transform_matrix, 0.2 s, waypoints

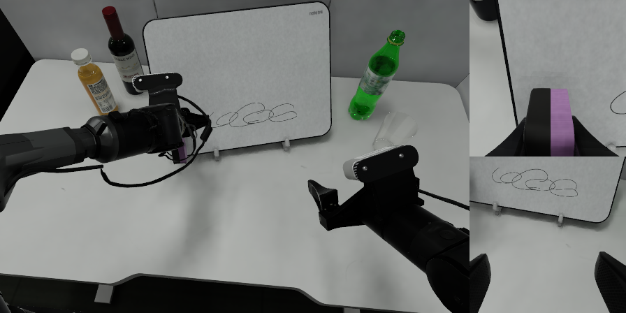R 252 -171 238, 72 40 -57, 48 -87 0, 79. L 401 129 137, 61 15 -78, 25 -97 1, 25. Camera 7 -38 685, 51 6 -86, 11 -99 0
right matrix: 0.496 0.485 0.720 0.252 0.271 -0.875 0.402 -0.171 0.825 -0.004 -0.565 0.238; gripper: 0.079
left matrix: 0.752 0.249 0.611 0.401 0.201 -0.969 0.146 0.129 0.628 0.013 -0.778 0.137; gripper: 0.025

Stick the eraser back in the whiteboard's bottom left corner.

right matrix: 0.496 0.485 0.720 0.252 0.276 -0.874 0.399 -0.171 0.823 0.001 -0.568 0.238; gripper: 0.080
left matrix: 0.741 0.268 0.616 0.416 0.207 -0.963 0.170 0.139 0.639 0.002 -0.769 0.127; gripper: 0.000
